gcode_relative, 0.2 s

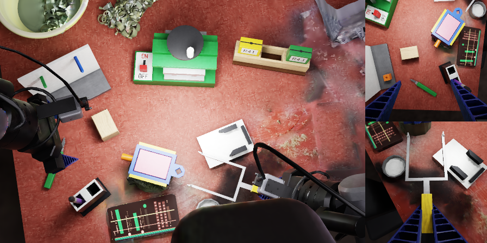R 195 -158 58, 25 52 -81, 90 -44 0, 18. L 345 249 189, 1 -39 -92, -97 -21 8, 94. Camera 133 36 1120, 23 -3 -97, -12 -99 0

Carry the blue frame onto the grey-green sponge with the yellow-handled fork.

T1 G91 G1 X20.1 Y-45.0 Z-3.2 A0.2 B0.0 C-10.2 S0.0
T2 G91 G1 X-3.2 Y-6.6 Z-7.9 A-0.9 B4.2 C10.3 S83.5
